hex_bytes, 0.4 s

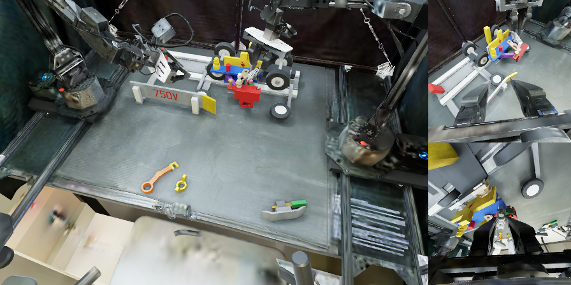R 128 554 688, -19 97 -14, 72 4 -69, 19. L -96 526 657, 71 57 42, 51 0 -86, 45. Camera 708, -1 81 59, 100 1 0

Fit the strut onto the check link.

7FC7D87F58547F5922DF48008008008008008003E8
